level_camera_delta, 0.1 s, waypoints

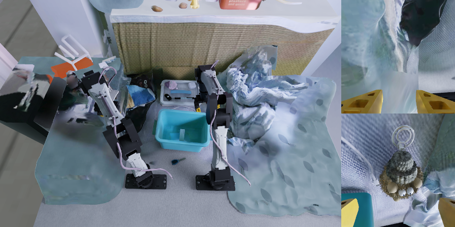R 207 908 566, 22 93 -30, 97 -20 9, 80. L -276 774 448, 0 100 1, 99 0 -12, 32. Camera 994, 0 86 51, 100 0 0

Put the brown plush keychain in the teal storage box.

R512528482498499500499 L500500500500500500502
